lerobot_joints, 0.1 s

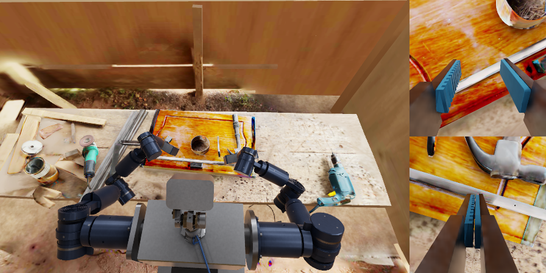R joints 146 -90 29 93 35 -105 -124, 450 -179 108, 34 8 -94, 23 -97 0, 2. L joints -124 -94 139 -105 -14 106 -27, 499 183 142, 37 -21 -91, -49 -87 0, 40. Camera -130 -48 1226, 55 4 -83, 5 -100 -1
{"right_j1.pos": 145.9, "right_j2.pos": -90.3, "right_j3.pos": 28.6, "right_j4.pos": 92.9, "right_j5.pos": 34.5, "right_j6.pos": -104.9, "right_j7.pos": -124.0, "right_grip.pos": 2, "left_j1.pos": -123.6, "left_j2.pos": -94.3, "left_j3.pos": 138.5, "left_j4.pos": -105.2, "left_j5.pos": -14.3, "left_j6.pos": 106.4, "left_j7.pos": -27.2, "left_grip.pos": 44}

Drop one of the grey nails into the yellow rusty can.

{"right_j1.pos": 147.5, "right_j2.pos": -94.9, "right_j3.pos": 24.6, "right_j4.pos": 86.5, "right_j5.pos": 30.5, "right_j6.pos": -96.6, "right_j7.pos": -125.1, "right_grip.pos": 0, "left_j1.pos": -123.6, "left_j2.pos": -94.3, "left_j3.pos": 138.5, "left_j4.pos": -105.2, "left_j5.pos": -14.3, "left_j6.pos": 106.4, "left_j7.pos": -27.2, "left_grip.pos": 43}
